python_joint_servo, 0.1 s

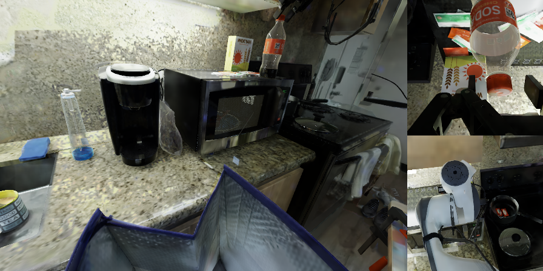R joints 9 -5 -19 -96 -3 131 3, 671 -142 500, 61 -13 -78, 21 98 0, 60. Camera 338 583 365, 61 -66 -43, -71 -70 7
arm.servo_j([0.150, -0.083, -0.338, -1.674, -0.051, 2.285, 0.056])
arm.gripper.move(0.060)

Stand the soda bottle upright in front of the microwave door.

arm.servo_j([0.149, -0.087, -0.339, -1.692, -0.050, 2.319, 0.055])
arm.gripper.move(0.056)
